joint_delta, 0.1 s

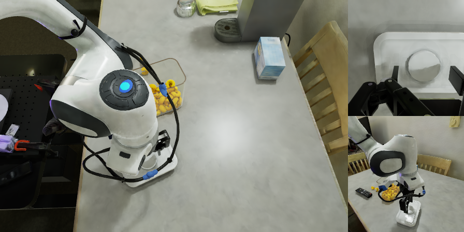R joints -22 23 1 -127 -1 149 46, 513 -196 65, -1 1 -100, 93 37 -1, 72. Camera 578 -391 691, 3 45 -89, 100 -7 0

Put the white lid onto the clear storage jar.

R503517499502498521505499
